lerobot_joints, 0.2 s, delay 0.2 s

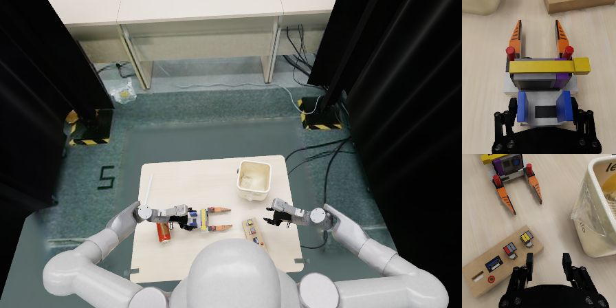R joints 71 85 -103 -119 53 9 26, 333 -174 145, 29 70 -65, 92 -39 -1, 40. L joints -83 62 127 -90 -51 -15 -42, 351 176 65, 2 -77 -64, -100 -3 0, 68. Camera 48 -8 1299, 46 -1 -89, -6 -100 -2
{"right_j1.pos": 70.7, "right_j2.pos": 85.4, "right_j3.pos": -103.3, "right_j4.pos": -118.5, "right_j5.pos": 52.7, "right_j6.pos": 9.1, "right_j7.pos": 26.4, "right_grip.pos": 57, "left_j1.pos": -82.7, "left_j2.pos": 62.3, "left_j3.pos": 126.6, "left_j4.pos": -89.7, "left_j5.pos": -50.8, "left_j6.pos": -15.4, "left_j7.pos": -41.7, "left_grip.pos": 98}

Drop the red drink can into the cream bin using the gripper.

{"right_j1.pos": 70.3, "right_j2.pos": 86.9, "right_j3.pos": -103.7, "right_j4.pos": -118.2, "right_j5.pos": 51.9, "right_j6.pos": 7.9, "right_j7.pos": 27.6, "right_grip.pos": 58, "left_j1.pos": -82.7, "left_j2.pos": 62.3, "left_j3.pos": 126.6, "left_j4.pos": -89.7, "left_j5.pos": -50.8, "left_j6.pos": -15.4, "left_j7.pos": -41.7, "left_grip.pos": 100}
